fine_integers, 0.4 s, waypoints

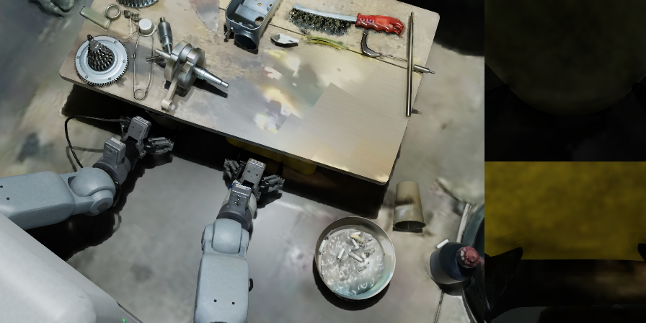R 526 -76 44, 82 22 -52, 26 -97 0, 101. L 460 186 47, 86 10 -51, 12 -99 0, 101. Camera 155 -278 1476, 22 16 -96, 58 -82 0
52627,-7607,4433,-26087,-3428,-14639,10140,45963,18614,4663,-26733,-1547,-15300,10140

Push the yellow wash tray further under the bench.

54354,-7314,4946,-25903,-3549,-14844,10140,46493,18794,4544,-26570,-1693,-15370,10140
